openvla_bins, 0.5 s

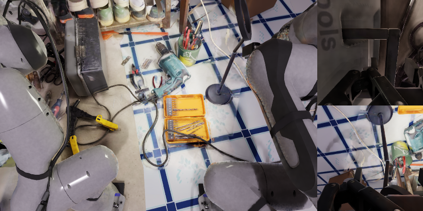R 303 -146 655, 1 -3 100, -100 0 1, 89. L -484 -207 1061, 51 33 80, -84 41 37, 49. Camera 919, -1 -49 -87

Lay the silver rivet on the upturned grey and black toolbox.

128 128 128 128 128 128 254 113 118 104 128 128 128 142
